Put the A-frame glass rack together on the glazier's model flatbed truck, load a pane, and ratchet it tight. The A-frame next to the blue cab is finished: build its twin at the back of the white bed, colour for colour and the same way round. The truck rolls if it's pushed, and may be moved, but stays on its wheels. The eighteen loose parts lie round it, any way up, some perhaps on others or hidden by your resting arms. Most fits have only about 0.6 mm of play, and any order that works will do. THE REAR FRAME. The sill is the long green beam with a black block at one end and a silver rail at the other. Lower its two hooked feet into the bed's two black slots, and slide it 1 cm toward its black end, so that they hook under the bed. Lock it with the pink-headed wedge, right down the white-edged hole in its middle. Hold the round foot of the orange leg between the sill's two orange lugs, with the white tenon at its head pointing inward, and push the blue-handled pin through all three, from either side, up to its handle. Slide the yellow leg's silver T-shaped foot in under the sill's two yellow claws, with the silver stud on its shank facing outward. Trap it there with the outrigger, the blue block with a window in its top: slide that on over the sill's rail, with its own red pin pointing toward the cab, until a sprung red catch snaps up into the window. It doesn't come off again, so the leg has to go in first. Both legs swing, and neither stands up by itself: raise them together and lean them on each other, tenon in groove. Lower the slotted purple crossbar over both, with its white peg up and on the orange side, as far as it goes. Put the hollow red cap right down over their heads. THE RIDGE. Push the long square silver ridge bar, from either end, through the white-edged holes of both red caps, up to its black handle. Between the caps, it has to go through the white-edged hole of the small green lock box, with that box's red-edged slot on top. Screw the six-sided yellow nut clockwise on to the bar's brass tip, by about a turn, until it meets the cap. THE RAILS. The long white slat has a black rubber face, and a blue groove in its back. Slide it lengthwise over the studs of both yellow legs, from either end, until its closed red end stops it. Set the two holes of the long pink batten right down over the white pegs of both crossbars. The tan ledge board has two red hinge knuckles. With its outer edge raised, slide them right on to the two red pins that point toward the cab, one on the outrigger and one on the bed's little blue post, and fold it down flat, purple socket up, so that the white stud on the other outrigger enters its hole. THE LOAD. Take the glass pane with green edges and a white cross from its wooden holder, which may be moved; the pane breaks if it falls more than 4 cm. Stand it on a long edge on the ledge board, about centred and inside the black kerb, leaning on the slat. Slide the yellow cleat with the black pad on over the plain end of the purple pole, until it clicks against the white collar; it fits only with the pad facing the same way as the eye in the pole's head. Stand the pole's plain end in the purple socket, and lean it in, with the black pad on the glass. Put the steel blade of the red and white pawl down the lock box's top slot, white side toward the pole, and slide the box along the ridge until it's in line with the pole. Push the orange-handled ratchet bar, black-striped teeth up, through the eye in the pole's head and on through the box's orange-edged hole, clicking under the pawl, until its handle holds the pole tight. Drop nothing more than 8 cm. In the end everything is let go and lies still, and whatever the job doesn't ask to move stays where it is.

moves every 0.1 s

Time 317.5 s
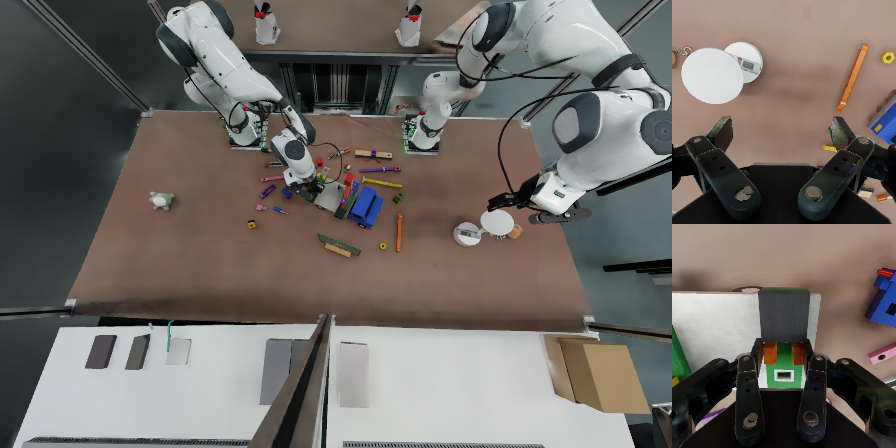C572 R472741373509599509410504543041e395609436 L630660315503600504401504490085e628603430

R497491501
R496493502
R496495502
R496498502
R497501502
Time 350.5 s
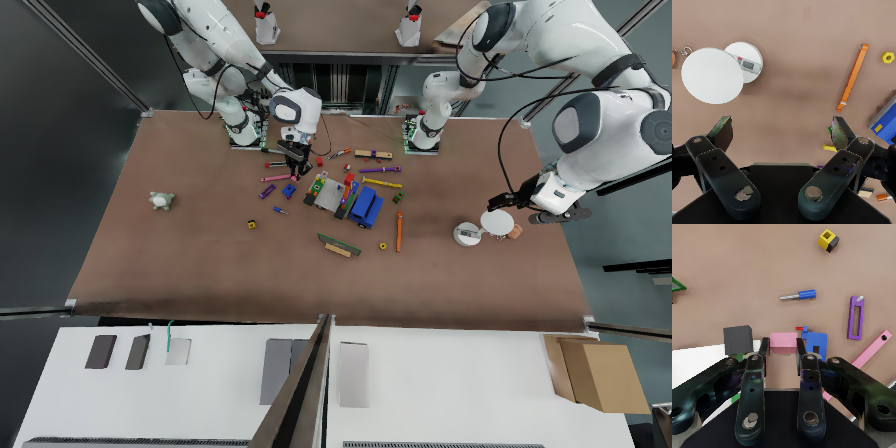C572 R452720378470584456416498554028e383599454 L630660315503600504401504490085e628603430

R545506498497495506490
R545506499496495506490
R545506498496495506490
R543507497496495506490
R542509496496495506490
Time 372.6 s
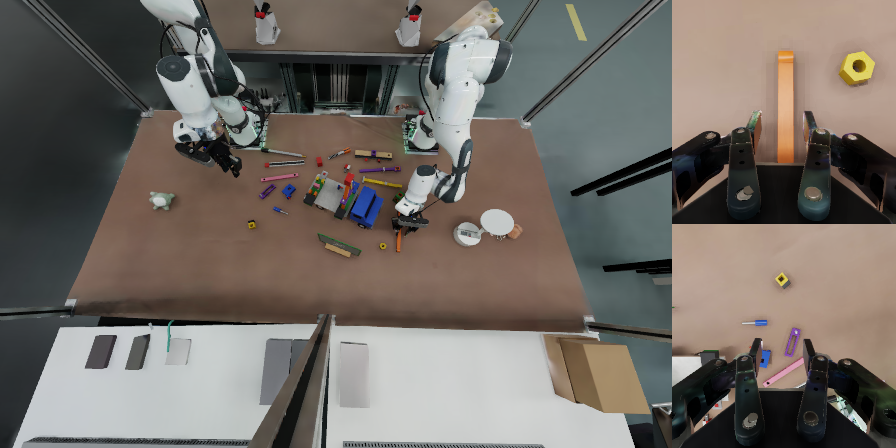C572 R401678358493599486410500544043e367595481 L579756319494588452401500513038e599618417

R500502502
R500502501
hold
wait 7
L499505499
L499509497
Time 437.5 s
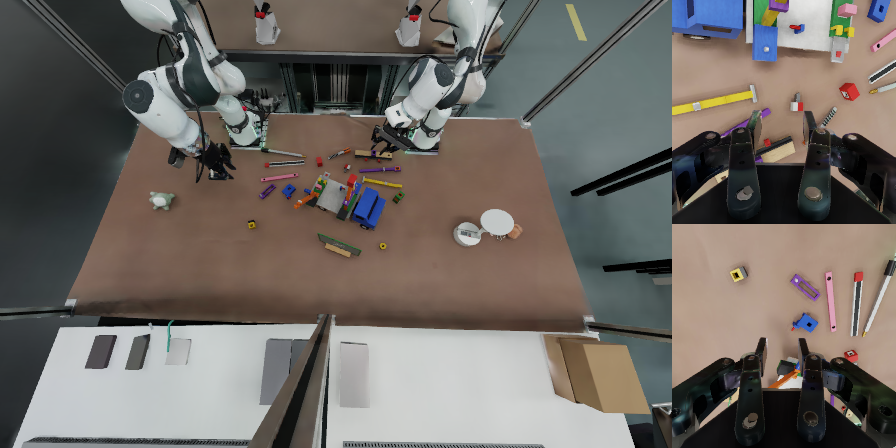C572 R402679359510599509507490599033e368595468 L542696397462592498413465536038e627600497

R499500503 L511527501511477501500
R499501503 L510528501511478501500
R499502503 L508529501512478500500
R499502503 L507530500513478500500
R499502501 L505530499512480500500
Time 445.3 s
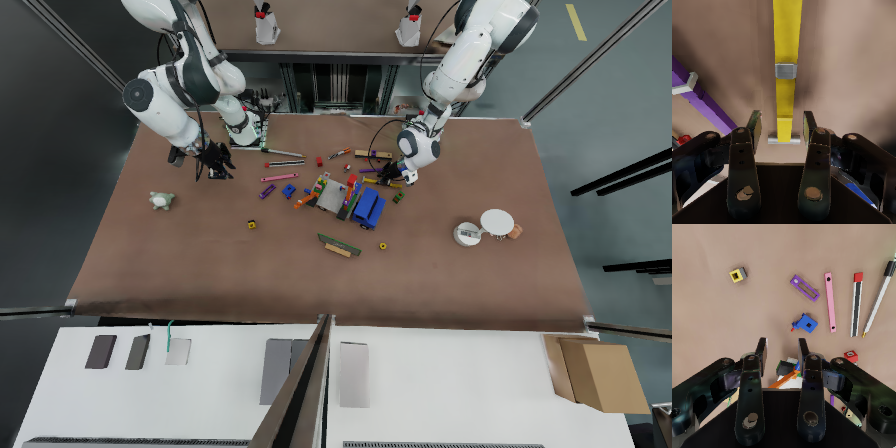C572 R401679359510599508507491599033e368595470 L555759398452587511479501402038e613601438

L489512501
L489510500
L489509500
L489509500
L490508500
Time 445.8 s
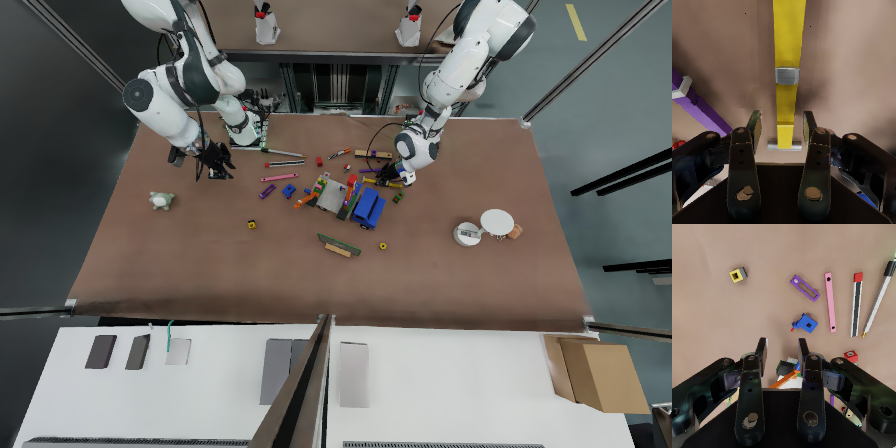C572 R401679359510599508507491599033e368595470 L554761398452587511479501402038e612603434

L491507500
L491505500
L492504499
L493503499
L493502499
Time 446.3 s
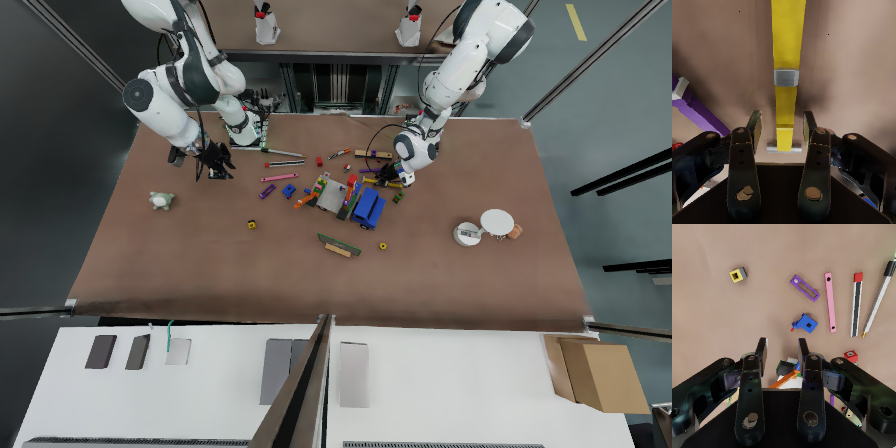C572 R401679359510599508507491599033e368595470 L553762398452587511479501402038e611604432

L493502500
L494502500
L496502500
L498501500
hold
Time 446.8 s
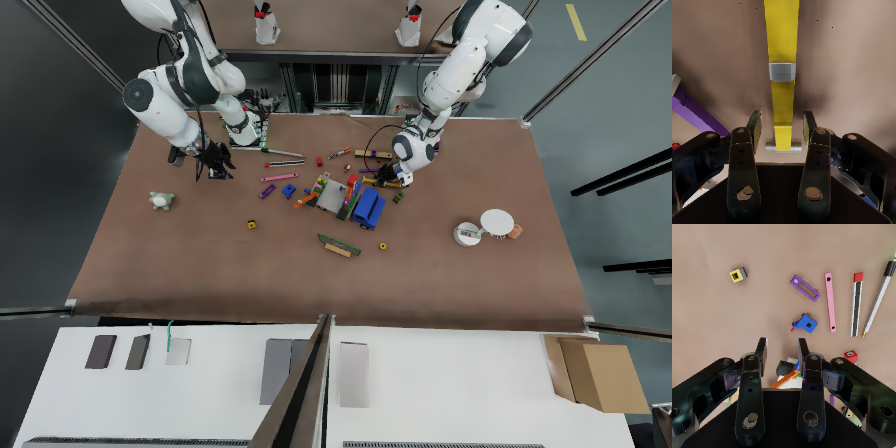C572 R401679359510599508507491599033e368595470 L552763398452587511477500403038e611605431

hold
hold
hold
L501499500499500501462
L501499500499500501462
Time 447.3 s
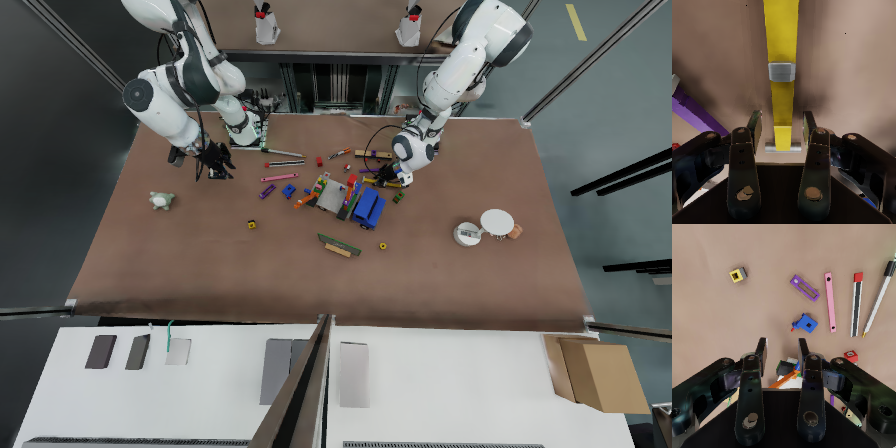C572 R401679359510599508507491599033e368595470 L551763398452587511478500403037e611605431

L501499500499500500463
L501499500500500500478
L501499500500500500484
L501499500500500500484
L501499500500500500484
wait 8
L501488500
L501477500
L501466501
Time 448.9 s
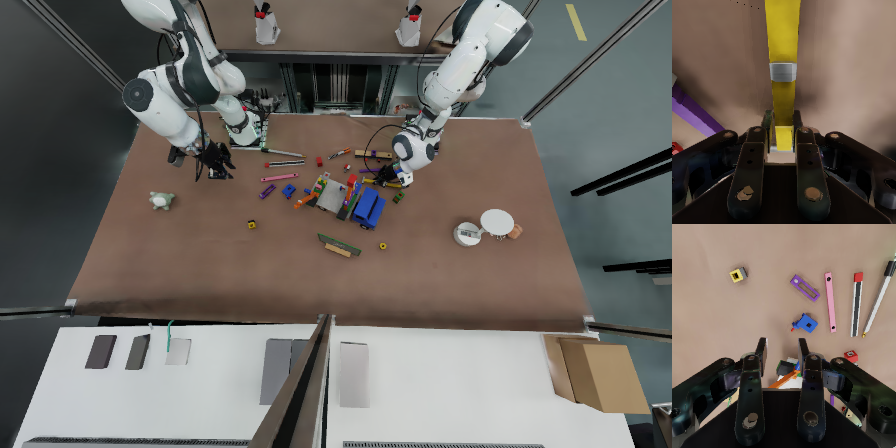C572 R401679359510599508507491599033e368595469 L551761397452587511477499403016e611604433

L501458504
L503465507
L505475508
L506486509
L505493508
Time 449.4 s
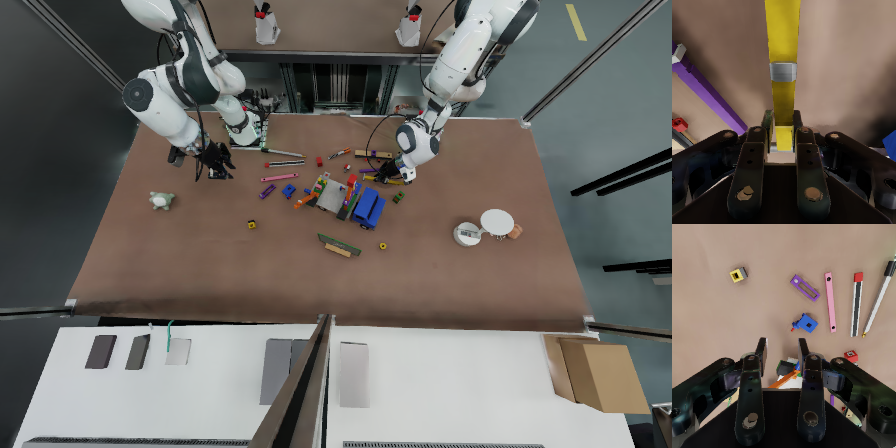C572 R401678359510599508507491599033e368595469 L551753396452587509478498403016e613599444

L503496507
L501496506
L501496504
L501496502
L501497501
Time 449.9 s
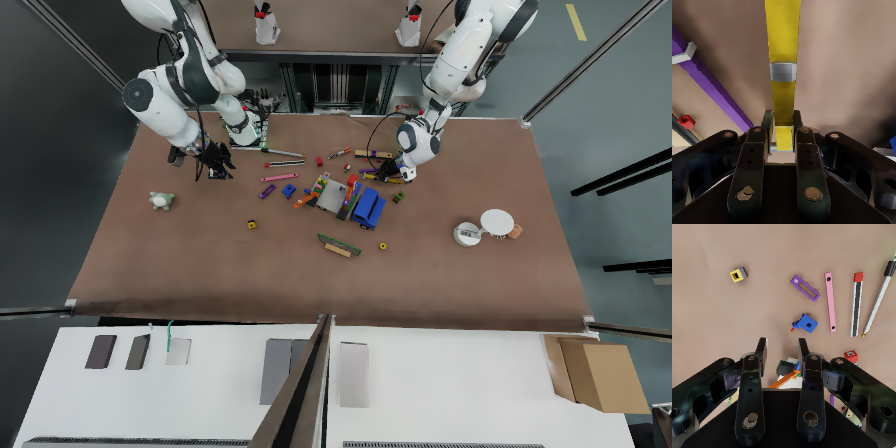C572 R401678359510599508507491599033e368595469 L551752398452587511477500403016e613599445

L501498500
hold
hold
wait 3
Le500500499
L498500501500501499490e499500499
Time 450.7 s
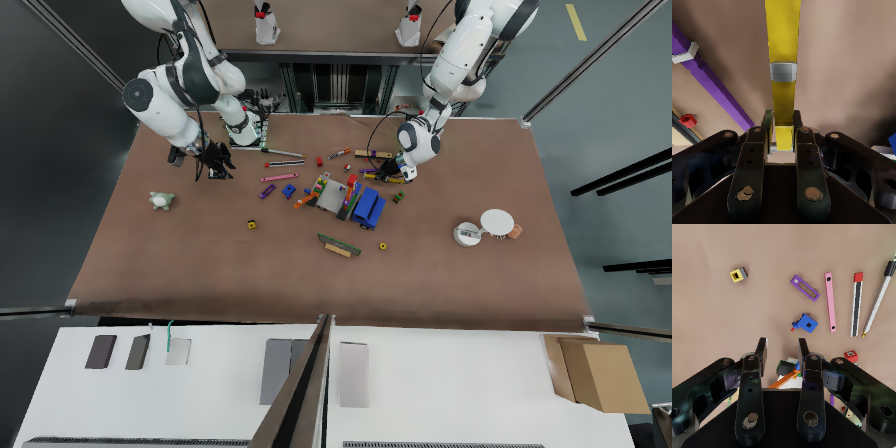C572 R401678359510599508507491599033e368595469 L552751398452587511477499403016e613598446

L496500502500503499490e499500500
L494499503500505498490e498500501
L491497505499508498490e498500502
L488496505498510498490e497500504
L485494505497512497490e497499505
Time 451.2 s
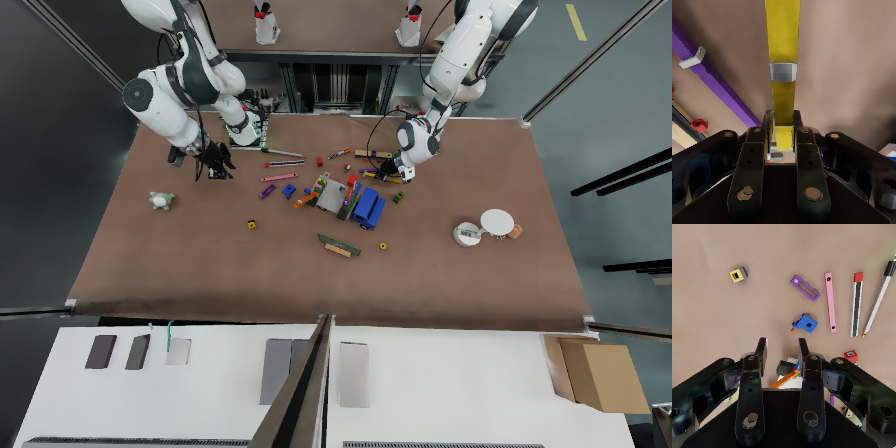C572 R401678359510599508507491599033e368595469 L551752400456589515468500405016e613598447

L483492505497513496490e496499506
L481491506496515496490e496499507
L481490507496516496490e496499508
L481490507495518495490e496499508
L481490507495519494490e496499508
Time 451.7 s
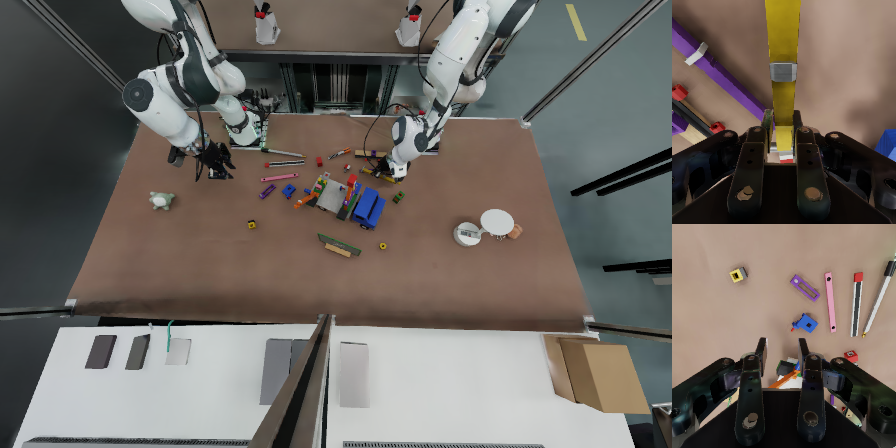C572 R401679359510599508507491599033e368595469 L548750404466592519451500413016e612598449

L481489507494520494490e497499509
L480488507493521493490e497499509
L480488507492522493490e497499509
L480487506490522492490e498499510
L480486505489523492490e498499510
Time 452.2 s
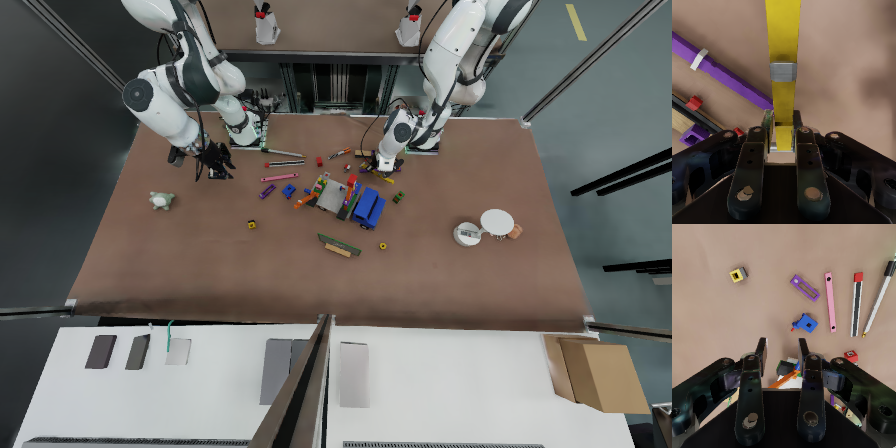C572 R401679359510599508507491599033e368595469 L544747407483597518428500430016e611597453

L479485504488523492490e499499510
L479484503488523493490e500499509
L477482502487523493490e500499509
L476481501485523493490e501499509
L474480500484523494490e501499508
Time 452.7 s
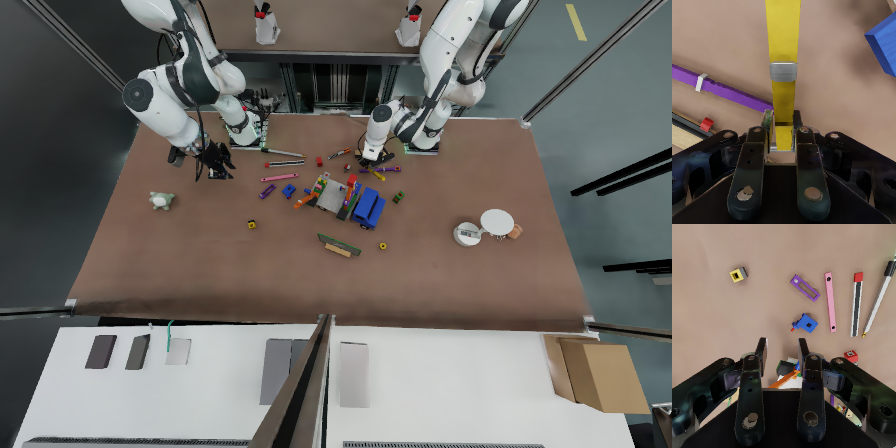C572 R401679359510599508507491599033e368595469 L540742408501600501409502458016e611597457

L472478498483523494490e502499507
L470476497482523495490e503499506
L468474496482522496490e503499505
L466473496481522497490e503499505
L464472497481522498490e503499504
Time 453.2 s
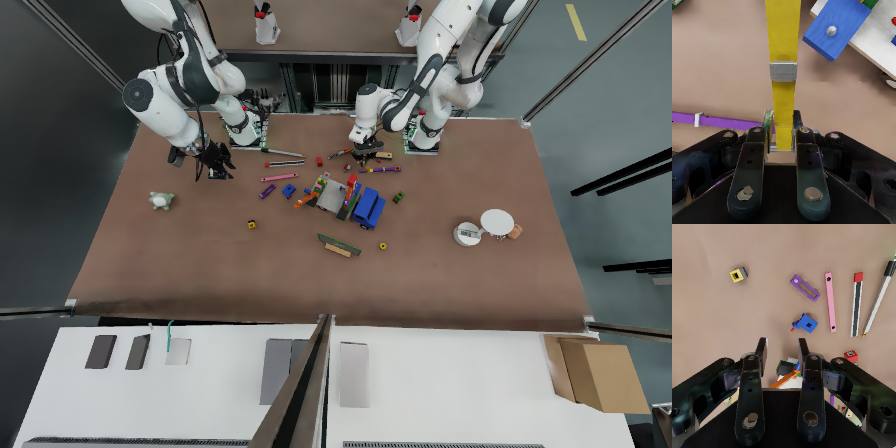C572 R401679359510599508507491599033e368595469 L533733406506596473401502485016e613596461

L462471497481521499490e503499503
L461471499481521500490e502499503
L459470500482520501490e502500502
L459469502482520502490e502500502
L458469503483519503490e502500501
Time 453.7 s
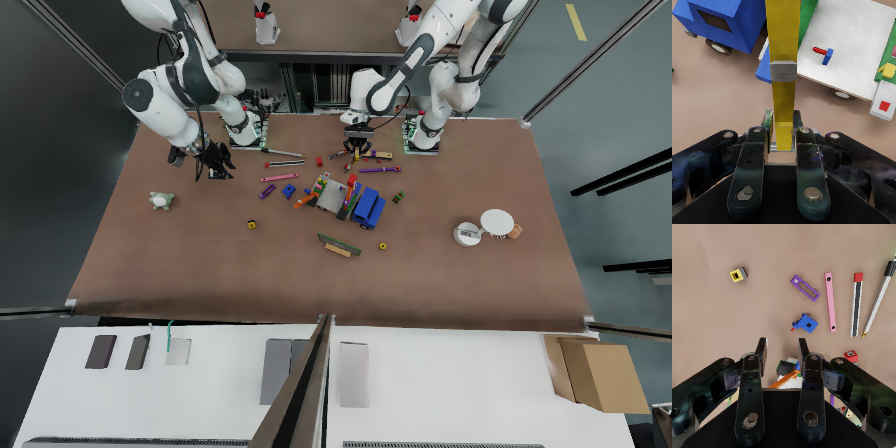C572 R401679359510599508507491599033e368595469 L522722403497585447400502509016e615595463

L458469505484518503490e501500501
L458470507485517504490e500500501
L459471509486517504490e500500500
L460473510487516504490e499500500
L463475512488515504490e499500499
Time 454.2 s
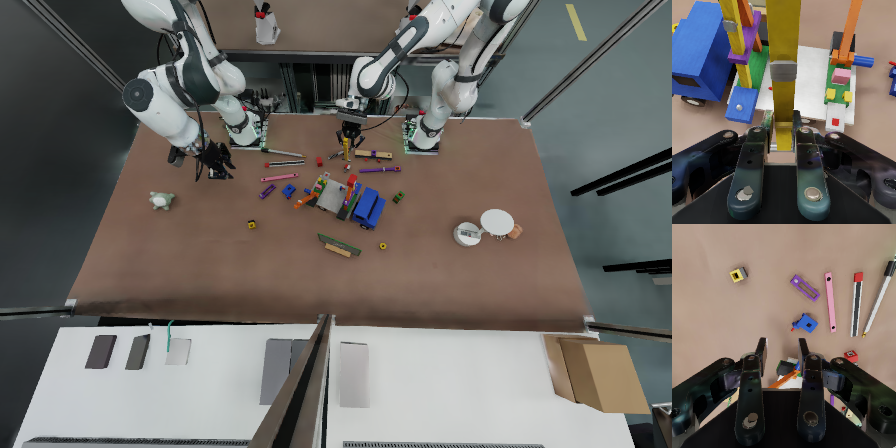C572 R401679359510599508507491599033e368595469 L510710404480571433404500528016e618595464

L465477513490513504490e498500499
L468480514491512503490e497500499
L471483513493511503490e497500499
L474487513494510502490e496501499
L478491512496508502490e495501499
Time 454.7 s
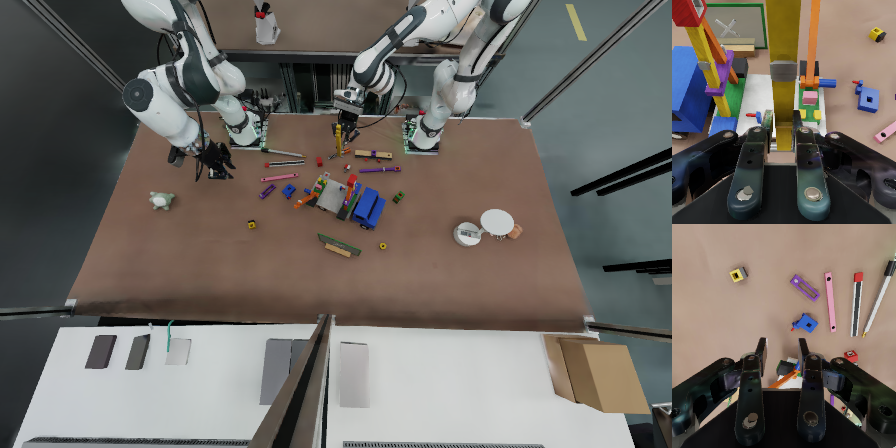C572 R401679359510599508507491599033e368595469 L502702406469561427408500539016e619595464

L482495511498506501490e495501499
L485499510499505500490e494501499
L487501509500504499490
L489502509501503499490
L489502509501503499490
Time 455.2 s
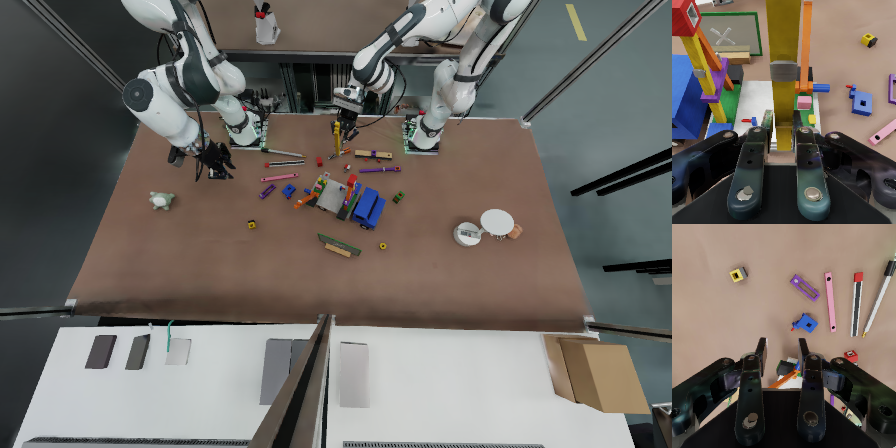C572 R401679359510599508507491599033e368595469 L501701406467559427409499541016e619595464

L489502509501503499490
L490503508501503499490
L492504505
L495505502
L496506500
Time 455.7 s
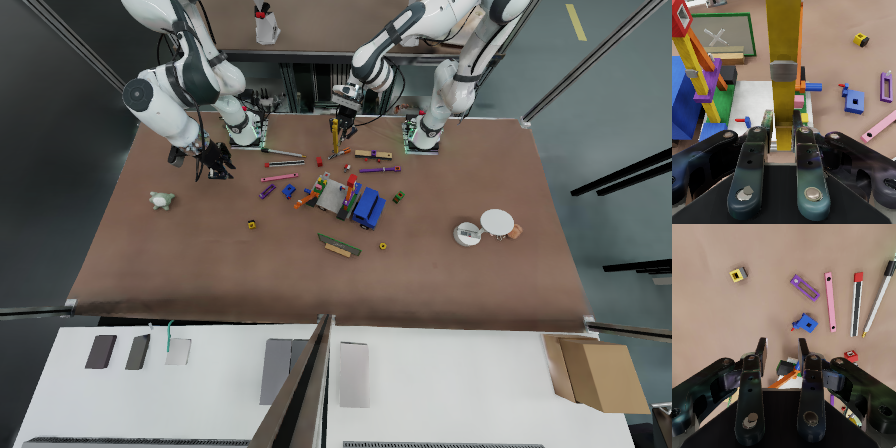C572 R401679359510599508507491599033e368595469 L499700408465559427410499543016e619595464

L497506499
L497505500
L498504500
L499502501
hold
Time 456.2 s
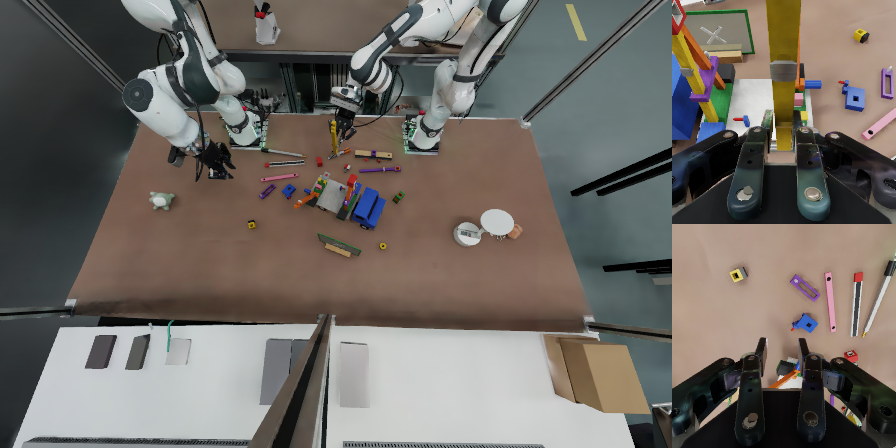C572 R401679359510599508507491599033e368595469 L498701408465560428410500544016e617595464

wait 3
L493509493
L485520485
L481525481
L475533475
L471536473
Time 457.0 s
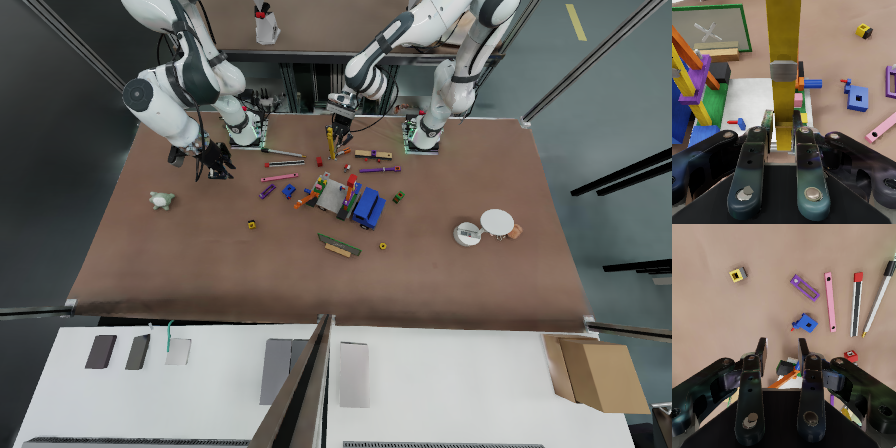C572 R401678359510599508507491599033e368595469 L495706405466561429410501544016e611596462

L472534475
L471533476
L472530477
L475526479
L479521483
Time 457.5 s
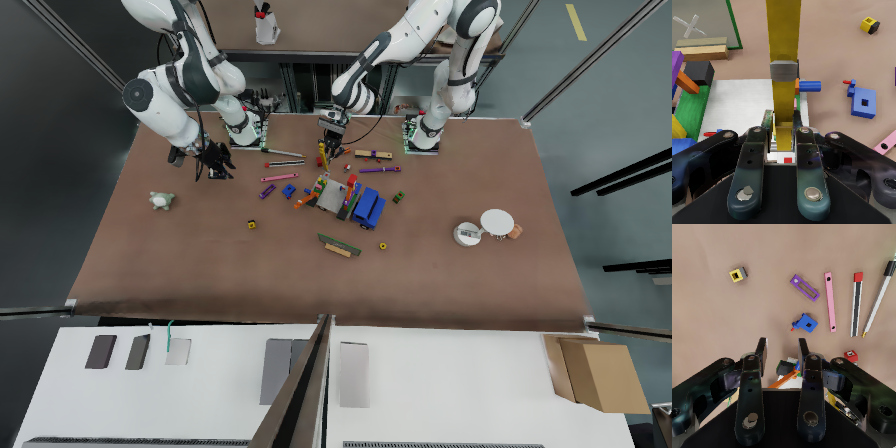C572 R401678359510599508507491599033e368595469 L486719396467561428410502543016e595602457

L485519488499500503490
L491517493499500503490
L494515496500500503490
L496510498500500503490
L497507498500500503490
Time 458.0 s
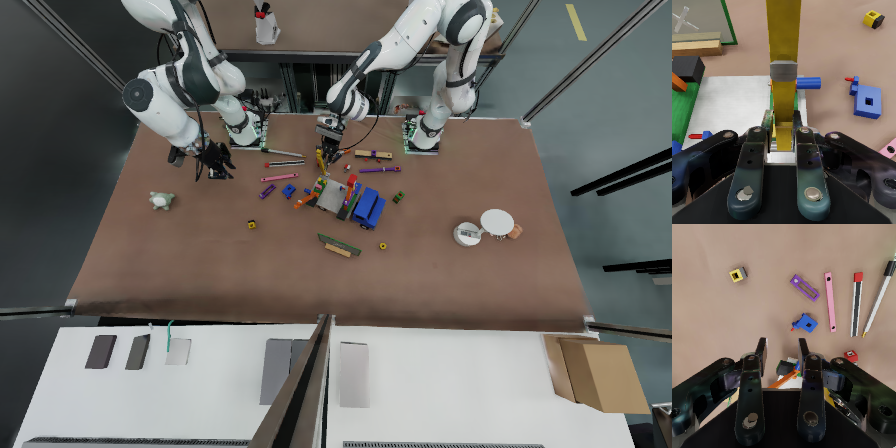C572 R401678359510599508507491599033e368595469 L483725394467561428410502543016e588605456

L497507498500501503490
L498508498500501503490
L498510498500500503490
L498511497500500503490
L497508497500500503490
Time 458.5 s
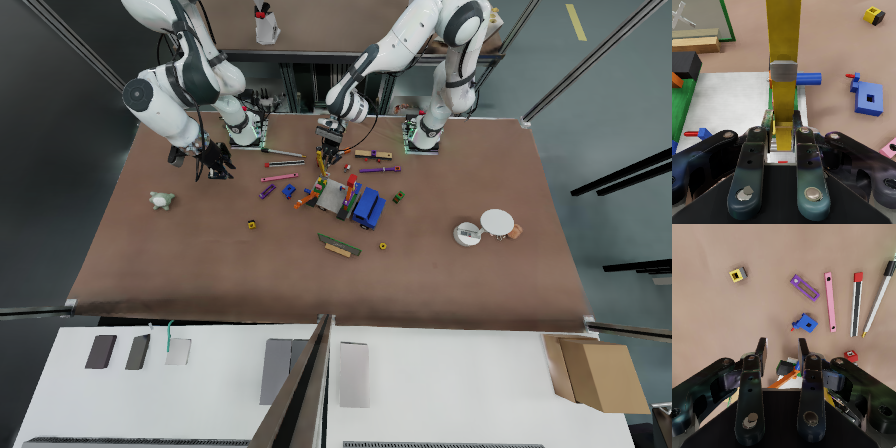C572 R401678359510599508507491599033e368595469 L483727394467561428410502544016e587606455

L497505498500500503490
L497503498500500503490
L498501498500500503490
L498500498500500503490
L498500498500500503490
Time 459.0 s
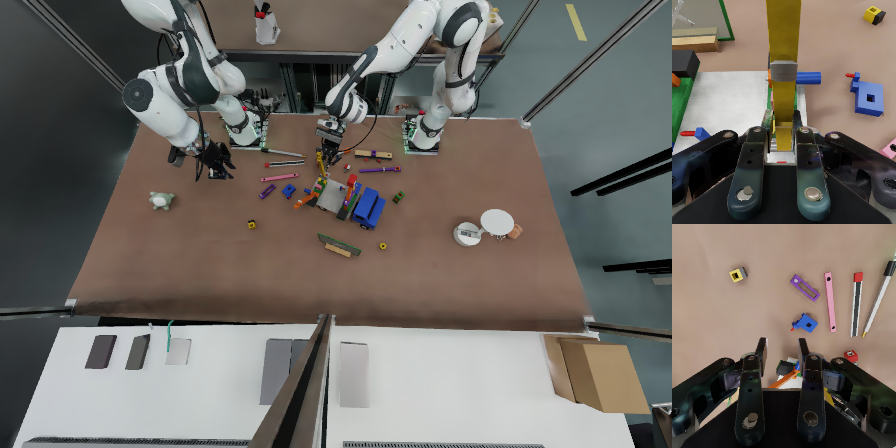C572 R401678359510599508507491599033e368595469 L483728394466561428410501544016e586607455

L499501499
hold
hold
hold
hold
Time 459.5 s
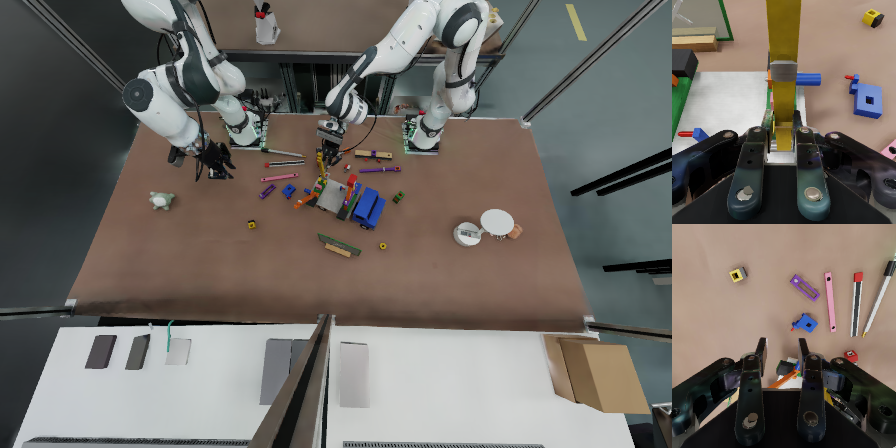C572 R401678359510599509507491599033e368595469 L483729393465560428410500543016e586607455

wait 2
L500501500
L500503500
L501505500
L501506501
L501507501
L501506501
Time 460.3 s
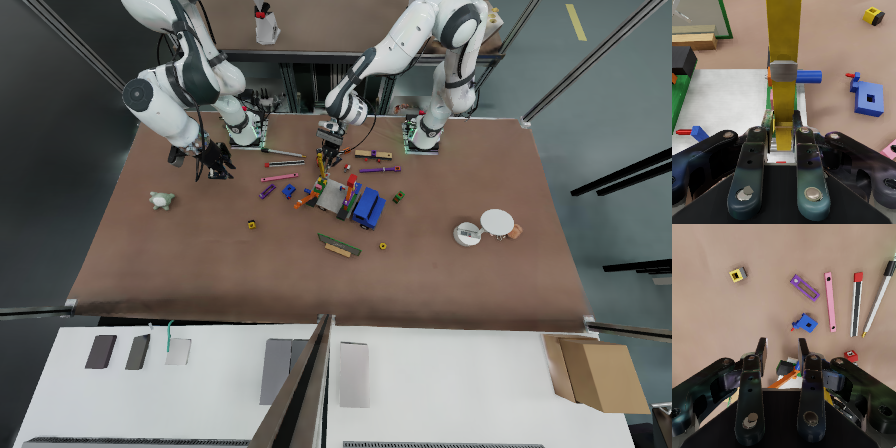C572 R401678359510599509507491599033e368595469 L483730393465560428410500544016e585607455

L501506500
L500505500
L500504500
L501504500
L501504500
L501504500
L501504500
L500500500
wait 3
L501499501
L502499501500500498490
L503499501500496498490
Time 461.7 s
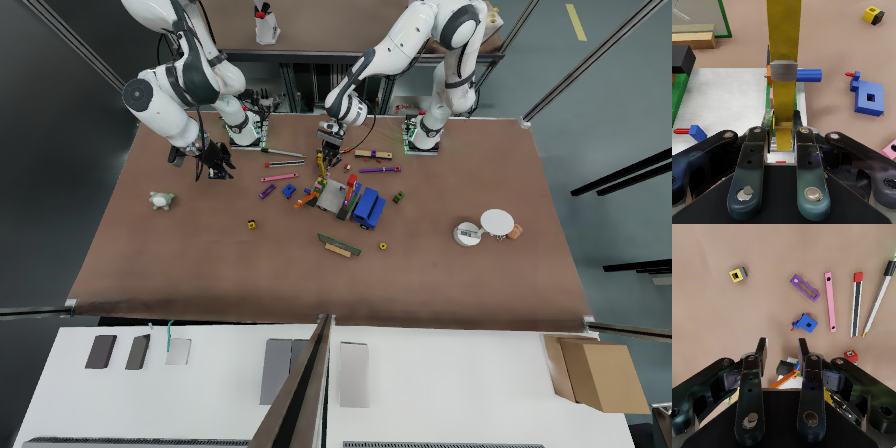C572 R401678359510599509507491599033e368595469 L483731393465560428410499543016e584608455

L503500501500491498490
L504500501500487498490
L504501502499485498490
L504501502499485498490
L504502503499485497490
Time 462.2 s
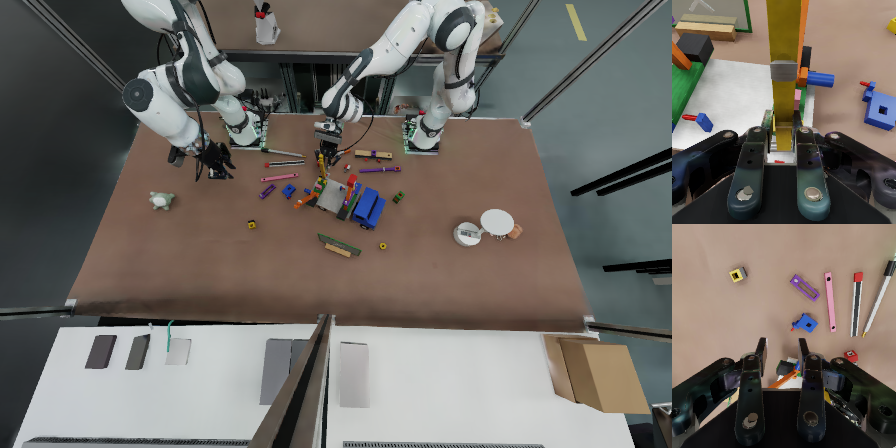C572 R401678359510599509507491599033e368595469 L483731393477560424404498528016e582609455

L504502503500489497490
L503502503500494497490
L503502503500497497490
L504502503500498497490
L504502504500499497490
